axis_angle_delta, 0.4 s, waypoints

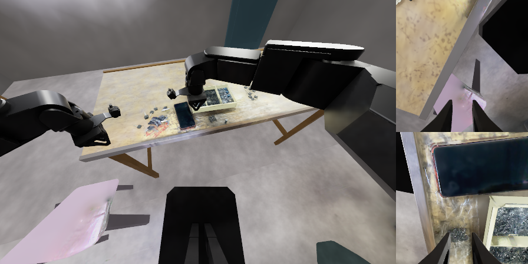R 570 38 106, 1 1 -100, 97 23 1, 22. L 393 359 119, 0 0 -100, -74 -68 0, 20. Base. Camera 220 27 478, 51 0 -86, 0 -100 0

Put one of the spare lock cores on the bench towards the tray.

right position: 0.0 0.0 0.0; rotation: 0.24 0.29 0.93 0.7; gripper: 2.3
left position: 0.0 0.0 0.0; rotation: 0.58 -0.71 -0.41 0.4; gripper: 2.1
base: 1.4 -1.4 0.1
